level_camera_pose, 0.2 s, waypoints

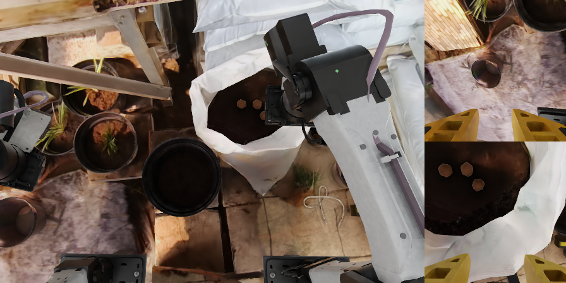R 151 516 178, 14 97 20, 99 -13 -7, 42. L -354 491 67, -39 92 7, 88 40 -25, 25. Camera 881, -1 97 22, 100 1 0
R538629295514597520599487493042 L411623267461592507588540475025

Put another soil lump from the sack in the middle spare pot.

R530643299521594525588470537043 L411623267460592507588540475026
